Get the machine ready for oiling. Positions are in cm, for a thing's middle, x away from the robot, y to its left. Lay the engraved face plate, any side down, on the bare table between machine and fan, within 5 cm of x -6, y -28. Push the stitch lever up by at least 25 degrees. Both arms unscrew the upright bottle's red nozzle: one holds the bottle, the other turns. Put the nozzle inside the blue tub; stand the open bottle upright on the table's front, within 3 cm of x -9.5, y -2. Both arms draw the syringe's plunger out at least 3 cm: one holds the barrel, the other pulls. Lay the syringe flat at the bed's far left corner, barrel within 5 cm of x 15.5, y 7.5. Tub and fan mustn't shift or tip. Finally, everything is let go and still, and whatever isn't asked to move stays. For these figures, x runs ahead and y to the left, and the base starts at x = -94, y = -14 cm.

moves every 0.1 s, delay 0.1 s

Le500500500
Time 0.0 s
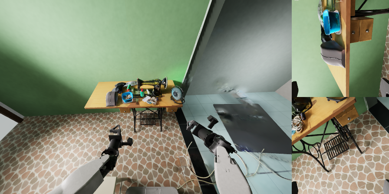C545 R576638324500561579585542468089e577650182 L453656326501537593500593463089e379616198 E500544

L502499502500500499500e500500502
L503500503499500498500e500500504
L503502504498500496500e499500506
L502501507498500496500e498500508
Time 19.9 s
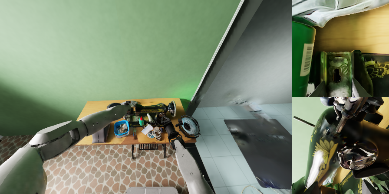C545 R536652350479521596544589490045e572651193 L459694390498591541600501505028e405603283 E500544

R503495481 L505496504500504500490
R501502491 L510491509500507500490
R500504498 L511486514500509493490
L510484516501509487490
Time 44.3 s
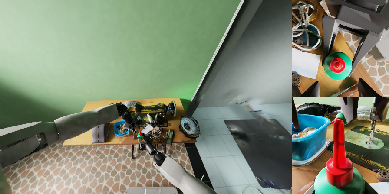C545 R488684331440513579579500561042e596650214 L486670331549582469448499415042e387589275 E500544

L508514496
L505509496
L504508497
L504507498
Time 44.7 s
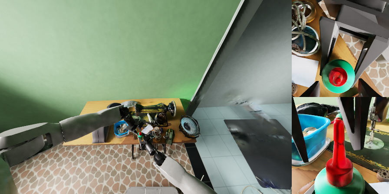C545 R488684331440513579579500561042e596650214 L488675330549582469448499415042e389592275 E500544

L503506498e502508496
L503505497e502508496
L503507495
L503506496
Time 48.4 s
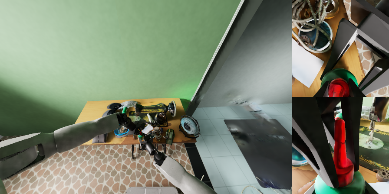C545 R488684331440513579580500561042e596650214 L491678329558581491485501401021e384596266 E500544

L499503500500482500490
L499503499500482500490
L499503499500482500490
L499503499499483500490
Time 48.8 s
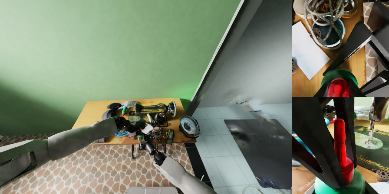C545 R489684331440513579580500560042e596650214 L491678330558581507510501400021e381598260 E500544

L499503499499483500490
L499502499499483500490
L499502499500482500490
L499502499500483500490
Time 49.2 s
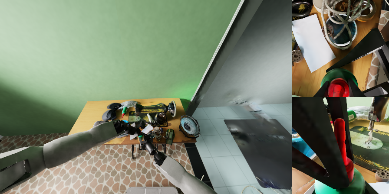C545 R489684331440513579580500560042e596650214 L491678330555581521534501406021e380601254 E500544

L499502499499483500490
L499502499499483500490
L499502499499483500490
L499502499500484500490
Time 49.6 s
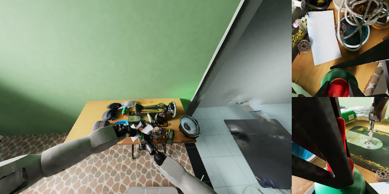C545 R489684331440513579580499560042e596650214 L491678330548581533556501417021e381605249 E500544

L499503498499484500490e503508493
L499502499499485500490e503506495
L499502499499489500490
L499502499500491500490
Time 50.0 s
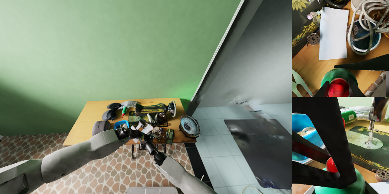C545 R489684331440513579580499560042e596650214 L491678331541581543571501430020e382609247 E500544

L500496499499495500490
L500490499
L500476500e492486508
R502500501 L501463502e489480511
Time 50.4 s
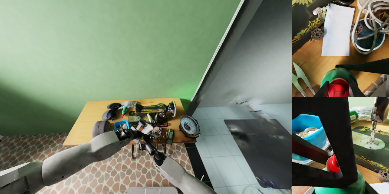C545 R487684330439513578579500562042e596650214 L490677329535582544575503434020e382609246 E500544

R504500503 L504468503500501497490
R504500504 L503481504
R503500503 L500495504
R503500503
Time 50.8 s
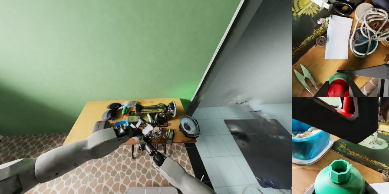C545 R487684330439513578578500562042e596650214 L491668330538581544575501433020e380606248 E500544

R502501502 L501497502
R502501502 L500496503
L500497502
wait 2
R500501500500500500524 L488498505500507500490
R500501500500500500524 L475498510500513501490
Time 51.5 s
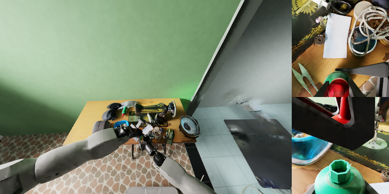C545 R487684330439513578579500562043e596650214 L492669328542581540571497429020e378603248 E500544

R500501500500500500522 L459496521502513504490
R499497500501499500505 L456494525502512504490
R507491488 L462494521501513502490e485467507
R517487477 L464496518501513502490e488471506
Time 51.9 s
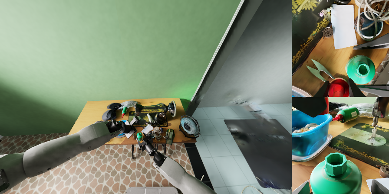C545 R488684329439513578579500562064e598649213 L478669334547583531556500417020e373594249 E500544

R515493480 L475496513501509501490
R520501477 L472493518502508502490
R523494477 L472495515501512501490
R516489483 L478497512501508502490
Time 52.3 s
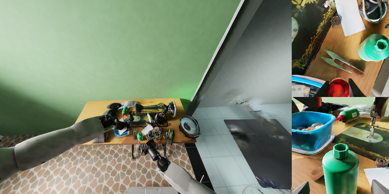C545 R494680321438513578578500562064e605647208 L469668337552583521540498408020e370587250 E500544

R521490492 L479498513502505502490
R526484499 L483500508500507501490
R527477501 L482503508500507501490
R530481505499501499470 L484506510501505501490
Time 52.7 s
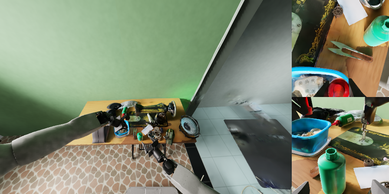C545 R503673320439512578579500561064e613643204 L462669340551584517532499405020e370584251 E500544

R530484506496502498470 L487509508501505501490
R519488503497501499482 L492509504500503501490
R512494511495504497500 L496512503
R509501520490507495500 L500516502
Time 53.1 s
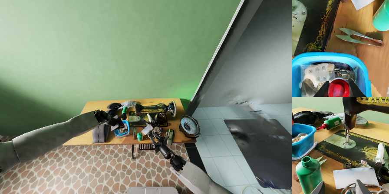C545 R513670324443520580582500558033e618641205 L457672342551585515529500404020e370585252 E500544

R503501527488509494500 L501522501
R498498532488510495500 L498525500
R498499536487512495500 L498525499
R497501535487511495500 L499524500
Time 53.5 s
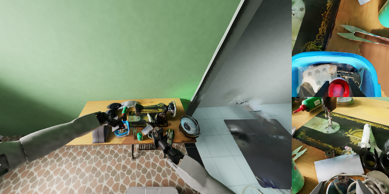C545 R515673334458541581589503545033e611644210 L456680343551584515528500404020e372587254 E500544

R496503533487511494500 L499523502
R496503534487511494500 L499524502
R496502534486511494500 L500515500
R495501532488510495500 L501507499
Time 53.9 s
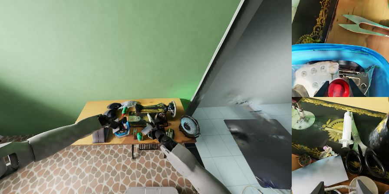C545 R516677346477561575596500530033e596649218 L455688344551585515528500404020e374590255 E500544

R494498522493506498500
R492503514497502500500
R496509510
R500511507e509497513
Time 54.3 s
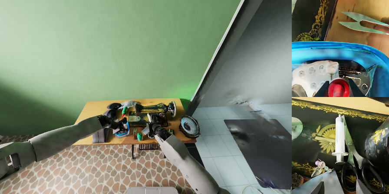C545 R515678353483567572597499524033e587651225 L455688344551585515528500404020e374591255 E500544

R499507506e511496513
R500502510
R503502509
R501503506
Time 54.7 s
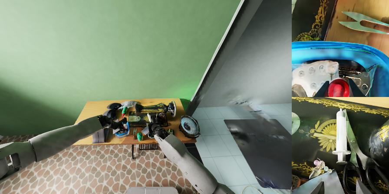C545 R514681354483568572597500524033e588650229 L455688344551585515528500404020e374591255 E500544

R499503505
R499504506e507497510
R499503507e508496511
R501501508
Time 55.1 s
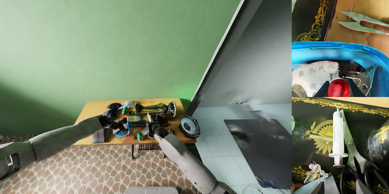C545 R512683355482567571597500525033e589650230 L455688344551585515528500404020e374591255 E500544

R502502506
R502502504
R501500503
R501498502
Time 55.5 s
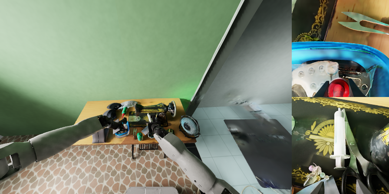C545 R513684357483568572597500524033e590649232 L455688344551585515528500404020e374591255 E500544

R500498502e505498503
R500498502
R502498503
hold
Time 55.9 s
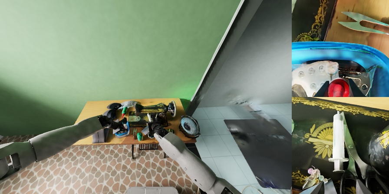C545 R514683358482567572597500524033e590649233 L455688344551585515528500404020e374591255 E500544

hold
hold
R498504501 L500500500500500500514
R496506502 L500500500500500500513
R495511505 L500500500500500500511
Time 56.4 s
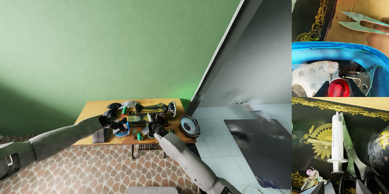C545 R514685358483567572597499524033e590649234 L455688344551585515528500404030e374591255 E500544

R495512509
R494510509 L500488500
R495508508 L500476500
R495506507 L500469500
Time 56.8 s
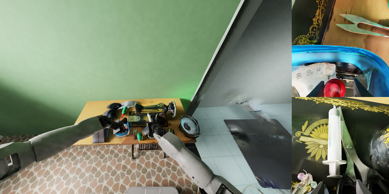C545 R513690361483567572597499523033e589649236 L458686341552585514527499404031e373590255 E500544

R494507506 L495466504
R495505505 L497467508501504500514
R495504504e499498507 L501471507500508499514
R495501503e500498506 L503473510501510499509
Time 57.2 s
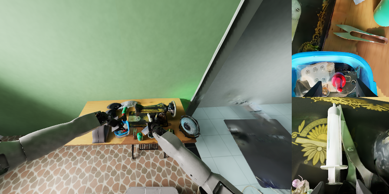C545 R512693363483567573597499523033e588648238 L457673343553584510520499402044e372585255 E500544

R497501503 L505473511501511499500
R499501502500500500467 L506474512501512499500
R499501501500500500467 L507474512501512499500
R498501500499500501481 L506474511501512499500
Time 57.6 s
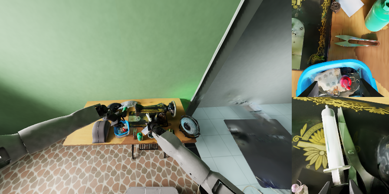C545 R512693364483566573597499523000e588648239 L459664346555583503506499400044e372583259 E500544

L506474510501511499500
L506475510501511499500
L506475510500512499500
R499490497 L504483508500507499500
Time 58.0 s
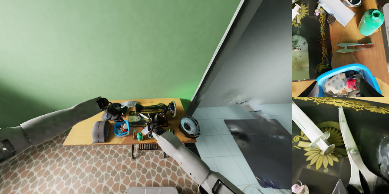C545 R512693363483566573597500523000e588648238 L461655348556583493489499401044e374581263 E500544

R500481495 L502492506
R501474488 L500498502
R504477484 L499501499
R507485482
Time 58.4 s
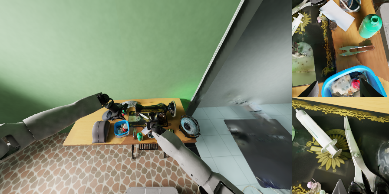C545 R511683360482566573597501524000e589648237 L462653350556582492487500401044e375580266 E500544

R506491484
R505492487e512498495
R504491491e512498498
R506492494
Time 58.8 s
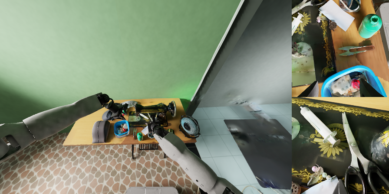C545 R513680355482567572597501523000e592648233 L462653350556582492487500401044e375580266 E500544

R503493495
R501493494
R502495493
R503496493
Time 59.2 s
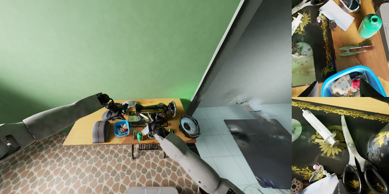C545 R513677354482566573597501524000e594648233 L462653350556582492487500401044e375580266 E500544

R503498495
R502499497
R502500499
R502501499
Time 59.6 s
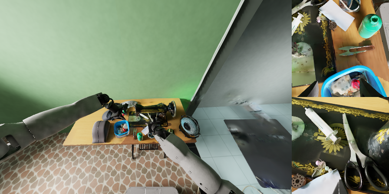C545 R513677352482567572597500524000e595648232 L462653350556582492487500401044e375580266 E500544

R502501499
Re505498502
hold
R502499501
R499498501
R498498501
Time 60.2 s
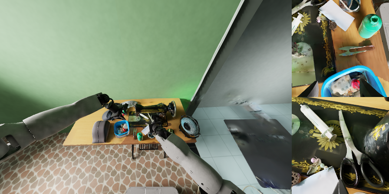C545 R515678352483567572597500523000e596648232 L462653350556582492487500401044e375580266 E500544

R498498501
hold
hold
hold
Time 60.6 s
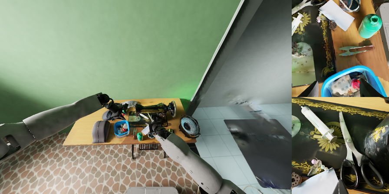C545 R514677352483567572597500524000e596648233 L462653350556582492487500401044e375580266 E500544

hold
R495506507506499501540
R489512514511499503540
R489519518513499503532
R493520519513500502512
R491517520513499502500
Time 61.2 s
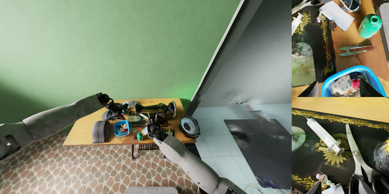C545 R510682358479552583597500525040e595648234 L462653350556582492487500401044e375580266 E500544

R487516519512499503500
R491509512507499502500
R494507511
R495505513
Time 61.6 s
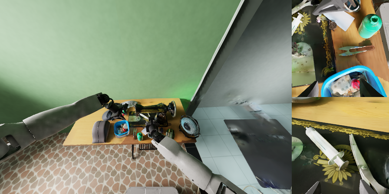C545 R507688364477543587597499526040e592647237 L462653350556582492487500401044e375580266 E500544

R497505511
R496502510
R496504509
R497505508
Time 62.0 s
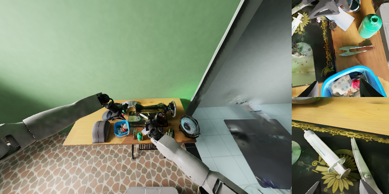C545 R506689368477543587597499526040e590647240 L462653350556582492487500401044e375580266 E500544

R497503507
R497502507
R497503506
R497502506
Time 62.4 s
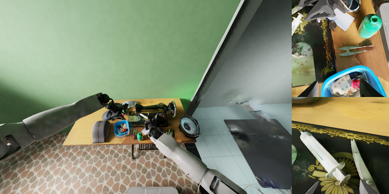C545 R506690370477543588597499526040e588647242 L462653350556582492487500401044e375580266 E500544

R497503506
R497502505
R497501503
R497500501
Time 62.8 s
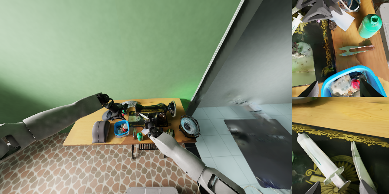C545 R505691372477543588597499525040e587647243 L462653350556582492487500401045e375580266 E500544

R498501500
hold
hold
hold
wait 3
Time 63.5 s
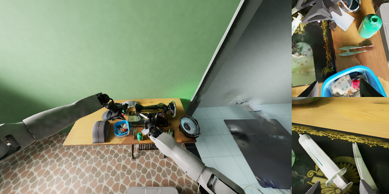C545 R505691372477542588597500526040e586647243 L462653350556582492487500401045e375580266 E500544

hold
R498501502
R496503504
R497502504
R498500504
R499501505
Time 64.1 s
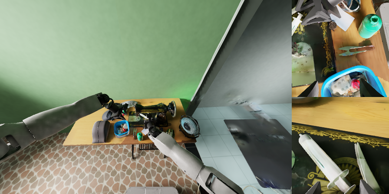C545 R504692373477542588597500526040e585647244 L462653350556582492487500401045e375580266 E500544

R499502505
R499501505
R499502503
R500502502
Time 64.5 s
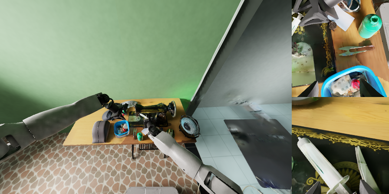C545 R503692375477542588597500526040e584647245 L462653350556582492487500401045e375580266 E500544

R500502500500500500495
R501502500500500500495
R501502499500500500493
R501502499499501500493
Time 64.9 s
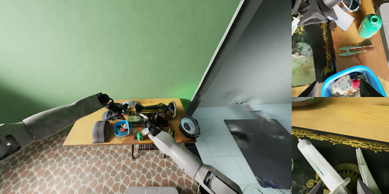C545 R503692375476542588597500526034e584647246 L462653350556582492487500401045e375580266 E500544

R501502499499501500493
R500501500500500500493
R500500500500500500493
R501501500500500500495
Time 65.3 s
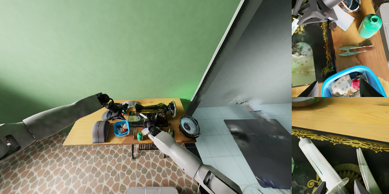C545 R503692375476542588597500526029e584647246 L462653350556582492487500401045e375580266 E500544

R501500500500500500507
hold
hold
hold
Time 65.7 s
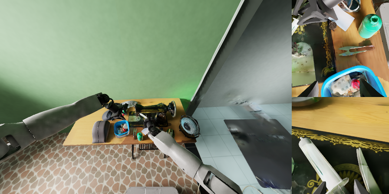C545 R503692375476542588597500526029e584647245 L462653350556582492487500401045e375580266 E500544

hold
R501497497
R502494493
R504489487
R506489482
R508489480
R509489479
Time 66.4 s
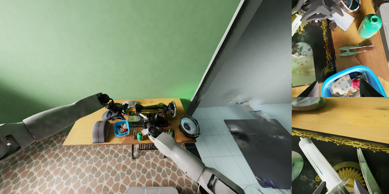C545 R503687369476541588596500526029e588647242 L462653350556582492487500401045e375580266 E500544

R508487480
R508486480
R508486480
R508486480
